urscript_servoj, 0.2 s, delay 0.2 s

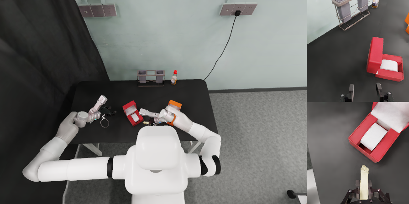R joints 42 28 -63 -103 22 63 30, 368 37 63, 16 49 -86, 96 -28 1, 16. L joints -73 92 92 -110 -66 19 -22, 432 300 174, 57 -52 -64, -67 -74 0, 48. Camera -111 23 1227, 50 -2 -87, -3 -100 1
servoj([0.7303, 0.4840, -1.1017, -1.7949, 0.3761, 1.1027, 0.5164]) # right
rq_move(198) # right
servoj([-1.2713, 1.6084, 1.6059, -1.9151, -1.1502, 0.3269, -0.3921]) # left
rq_move(80) # left

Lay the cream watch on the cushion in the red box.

servoj([0.7861, 0.3222, -1.1426, -1.7645, 1.2311, 1.1905, -0.4846]) # right
rq_move(255) # right
rq_move(76) # left
